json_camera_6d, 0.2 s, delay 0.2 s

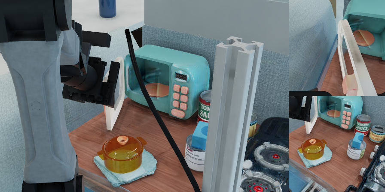R -114 16 873, 26 14 95, 95 15 -28, 74. Camera 511, 0 -88 -48
{"arm": {"position": [-0.114, 0.016, 0.873], "rotation": [0.180, -0.979, 0.097, 0.948, 0.146, -0.282], "gripper": 0.074}}

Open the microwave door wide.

{"arm": {"position": [-0.129, 0.013, 0.874], "rotation": [0.235, -0.969, 0.071, 0.916, 0.196, -0.350], "gripper": 0.074}}
